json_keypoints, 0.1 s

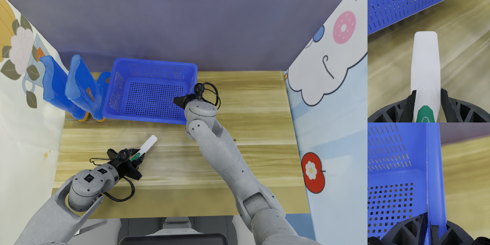R 515 -66 107, 68 4 -74, -12 -98 -17, 2. L 300 132 66, 55 -45 -71, -63 -77 0, 26. Camera 142 -8 856, 33 -3 -94, -3 -100 2
{"right": {"points": [433.7, -70.6, 195.1, 516.3, -54.8, 108.8, 513.6, -76.7, 105.1]}, "left": {"points": [233.9, 185.7, 150.2, 285.1, 114.0, 65.6, 314.1, 149.3, 65.5]}}

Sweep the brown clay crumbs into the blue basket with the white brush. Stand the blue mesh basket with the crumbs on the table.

{"right": {"points": [427.4, -92.8, 196.2, 510.1, -77.2, 110.1, 507.8, -96.7, 106.6]}, "left": {"points": [234.0, 185.8, 150.3, 293.3, 124.0, 65.6, 306.0, 139.4, 65.6]}}
